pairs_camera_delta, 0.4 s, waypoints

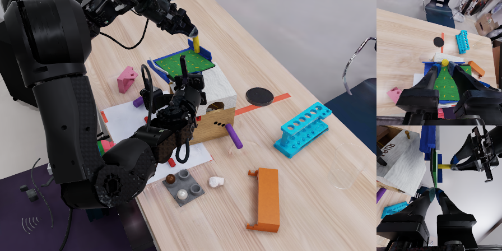R 20 -113 857, 23 -58 79, -16 -82 -55, 0. L 12 -224 920, 73 33 60, 44 45 -78, 14. Camera 771, 0 -69 -73

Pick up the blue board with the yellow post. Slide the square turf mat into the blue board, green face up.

R: position x=-8 y=-8 z=+13 rotation rx=+0.0 ry=-0.1 rz=+0.0 | L: position x=+0 y=+0 z=+0 grip=-14
